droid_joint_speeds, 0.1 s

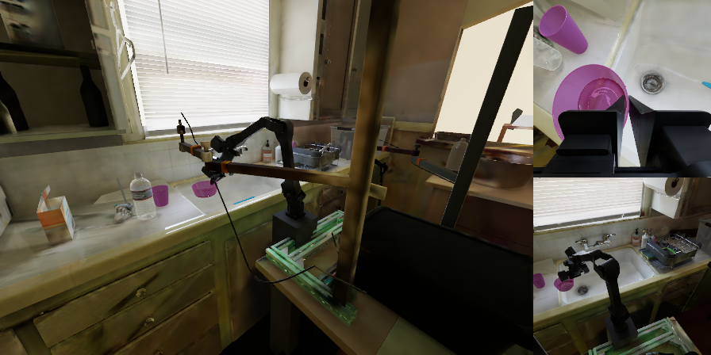R joints 21 101 69 -29 -13 6, 382 191 263, 37 38 -85, 37 -90 -24, 2. Camera -508 616 643, 70 -62 -35, -66 -75 1

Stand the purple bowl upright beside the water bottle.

[0.59, 0.60, 0.71, -0.09, -0.02, 0.01, 1.00]
